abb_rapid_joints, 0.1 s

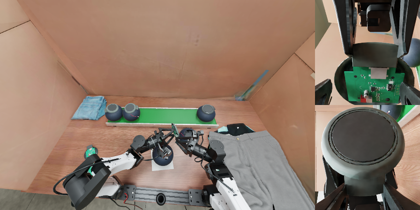R joints 10 42 20 12 -53 78, 220 -74 248, 45 89 -11, 1 -13 -99, 38. L joints -36 81 23 65 26 85, 259 -43 253, 44 -89 13, 4 -12 -99, 72. Camera -46 13 850, 64 5 -76, 6 -100 -1
T_ROB_R: MoveAbsJ [10.2,42.2,19.6,12.0,-52.9,78.2], vmax, fine, tool0;
T_ROB_R: g_MoveTo 37.6;
T_ROB_L: MoveAbsJ [-36.2,80.6,23.1,65.4,26.5,85.3], vmax, fine, tool0;
T_ROB_L: g_MoveTo 72.2;

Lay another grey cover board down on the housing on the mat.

T_ROB_R: MoveAbsJ [10.1,41.9,19.7,11.9,-55.1,77.3], vmax, fine, tool0;
T_ROB_R: g_MoveTo 23.5;
T_ROB_L: MoveAbsJ [-36.2,79.9,22.8,64.4,26.5,85.3], vmax, fine, tool0;
T_ROB_L: g_MoveTo 72.4;
